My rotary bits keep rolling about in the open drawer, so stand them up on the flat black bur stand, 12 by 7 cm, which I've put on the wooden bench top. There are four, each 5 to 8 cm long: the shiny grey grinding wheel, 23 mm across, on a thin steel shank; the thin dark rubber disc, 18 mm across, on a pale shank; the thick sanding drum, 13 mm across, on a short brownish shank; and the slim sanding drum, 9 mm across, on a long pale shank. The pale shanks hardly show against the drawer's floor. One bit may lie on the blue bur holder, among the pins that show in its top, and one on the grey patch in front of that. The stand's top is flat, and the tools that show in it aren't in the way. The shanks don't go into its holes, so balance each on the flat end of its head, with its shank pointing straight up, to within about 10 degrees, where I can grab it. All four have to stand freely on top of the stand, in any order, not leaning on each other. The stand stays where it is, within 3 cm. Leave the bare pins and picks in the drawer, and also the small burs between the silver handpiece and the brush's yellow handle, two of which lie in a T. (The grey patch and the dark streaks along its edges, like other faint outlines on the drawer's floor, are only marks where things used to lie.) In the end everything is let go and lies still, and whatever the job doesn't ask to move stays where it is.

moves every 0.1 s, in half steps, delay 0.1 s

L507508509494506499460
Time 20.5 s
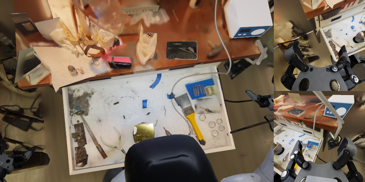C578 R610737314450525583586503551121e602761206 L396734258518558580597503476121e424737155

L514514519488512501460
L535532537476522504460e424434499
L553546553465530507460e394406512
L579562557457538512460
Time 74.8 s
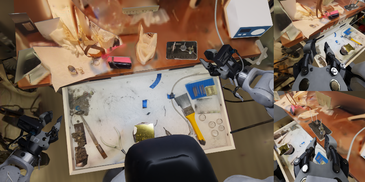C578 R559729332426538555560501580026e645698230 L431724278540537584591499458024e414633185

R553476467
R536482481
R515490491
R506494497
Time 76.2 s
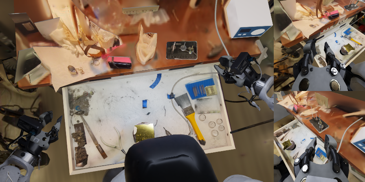C578 R569725326426537556561501579026e647698218 L431724278540537584591499458024e414633185

hold
hold
hold
hold
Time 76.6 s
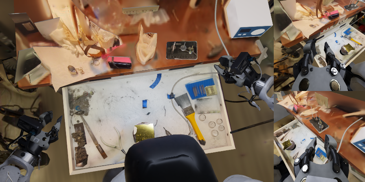C578 R569725326426537556561501579026e647698218 L431724278540537584591499458024e414633185

hold
hold
hold
hold
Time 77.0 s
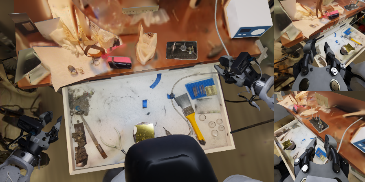C578 R569725326426537556561501579026e647698218 L431724278540537584591499458024e414633185

done
